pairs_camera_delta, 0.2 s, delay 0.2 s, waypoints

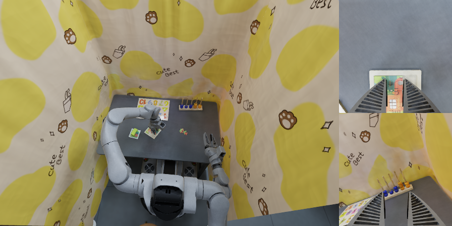R 283 163 1295, -8 -73 68, 90 23 37, 47. L -119 159 1511, -2 54 84, -58 68 -45, 32. Camera 1384, 2 -54 -84

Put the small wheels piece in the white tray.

R: position x=+0 y=+1 z=+0 rotation rx=-0.1 ry=-0.4 rz=+0.1 grip=-1 | L: position x=-1 y=-1 z=-2 rotation rx=-0.2 ry=-0.3 rz=+0.3 grip=-20
